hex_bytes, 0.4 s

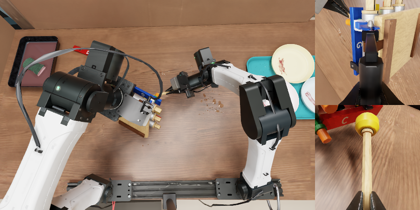R 28 718 302, -87 47 -15, -30 -25 92, 9. L -101 511 196, 18 93 32, -46 37 -81, 17. Camera 795, -2 95 32, 100 3 0

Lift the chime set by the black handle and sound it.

82279C86B7FC7FC7FEFFF800800800800800800FFF
